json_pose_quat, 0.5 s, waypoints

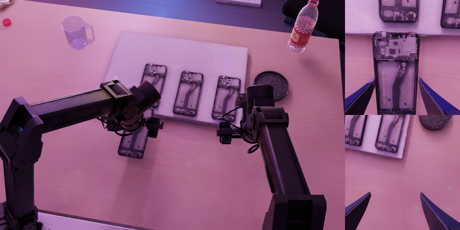R 328 -242 129, 39 8 -92, 18 -98 -1, 86. L 332 69 63, 28 -1 -96, -1 -100 0, 74. Camera -227 -137 1066, 53 9 -84, 17 -99 0
{"right": {"position": [0.328, -0.242, 0.129], "rotation": [0.024, -0.975, -0.085, -0.204], "gripper": 0.086}, "left": {"position": [0.332, 0.069, 0.063], "rotation": [0.003, 0.990, -0.004, 0.142], "gripper": 0.074}}

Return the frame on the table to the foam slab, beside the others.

{"right": {"gripper": 0.088}, "left": {"position": [0.488, 0.154, 0.061], "rotation": [0.002, 0.991, -0.010, 0.134], "gripper": 0.062}}
